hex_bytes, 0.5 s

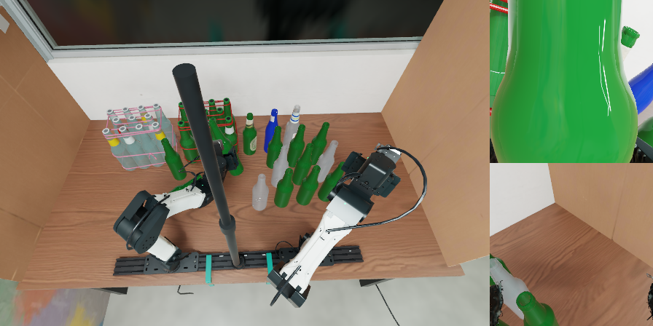R 371 603 384, 61 38 70, 75 0 -66, 91. L -81 793 581, 18 21 96, 92 -37 -9, 63. Camera 1008, -1 84 55, 100 1 0

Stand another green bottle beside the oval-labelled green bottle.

8008008008008008000486BEA46A6357E918AD1C19
